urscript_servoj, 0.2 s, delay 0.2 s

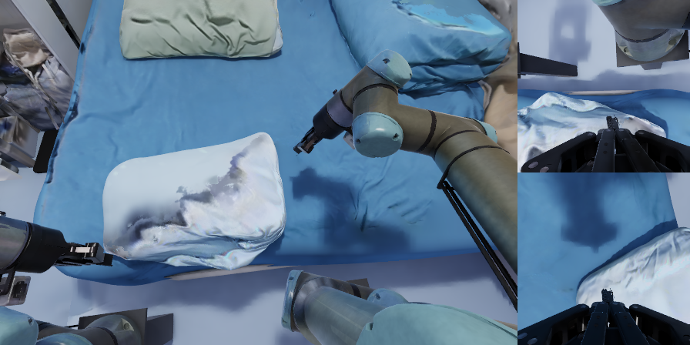R joints 71 -97 123 -112 -70 -70, 433 -217 169, 5 35 -93, -78 60 19, 0. L joints 72 -138 146 -102 -115 -16, 186 264 170, -7 -42 -90, 2 91 -42, 0. Camera 84 -18 759, 43 -12 -89, -12 -99 7
servoj([1.2325, -1.6975, 2.1484, -1.9585, -1.2204, -1.2204]) # right
rq_move(255) # right
servoj([1.2522, -2.4053, 2.5428, -1.7845, -2.0149, -0.2847]) # left
rq_move(255) # left

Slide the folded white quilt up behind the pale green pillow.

servoj([1.2332, -1.7088, 2.1497, -1.9410, -1.2274, -1.2292]) # right
rq_move(254) # right
servoj([1.2468, -2.4258, 2.5542, -1.7682, -2.0240, -0.2916]) # left
